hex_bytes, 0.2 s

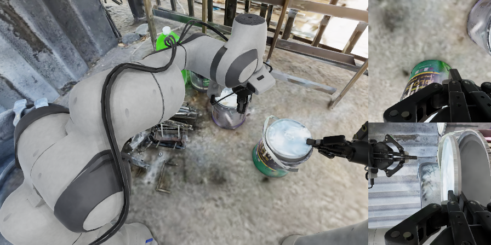R 351 717 313, -93 13 35, 12 99 -6, 8. L 127 662 427, 4 100 -9, 24 8 97, 0. Camera 935, -10 86 51, 99 12 0

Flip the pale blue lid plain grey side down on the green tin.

8047FA7FC800800800FF3800800800800800800FFF
